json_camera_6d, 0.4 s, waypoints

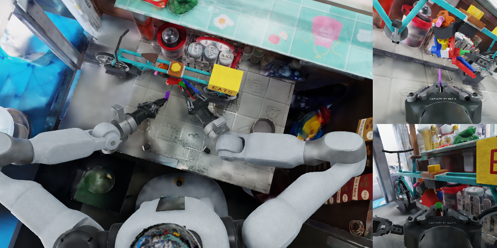R -9 -145 1100, -54 -78 33, 84 -49 22, 12. L -85 -101 1163, 66 -50 55, 74 35 -57, 4. Camera 1182, 0 -18 -98
{"right": {"position": [-0.009, -0.145, 1.100], "rotation": [0.013, -0.398, -0.917, 0.842, -0.490, 0.224], "gripper": 0.012}, "left": {"position": [-0.085, -0.101, 1.163], "rotation": [-0.090, -0.788, -0.609, 0.744, 0.353, -0.567], "gripper": 0.004}}

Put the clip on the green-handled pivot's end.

{"right": {"position": [-0.009, -0.145, 1.099], "rotation": [0.014, -0.399, -0.917, 0.842, -0.490, 0.226], "gripper": 0.000}, "left": {"position": [-0.104, -0.146, 1.182], "rotation": [-0.143, -0.696, -0.704, 0.524, 0.550, -0.650], "gripper": 0.000}}
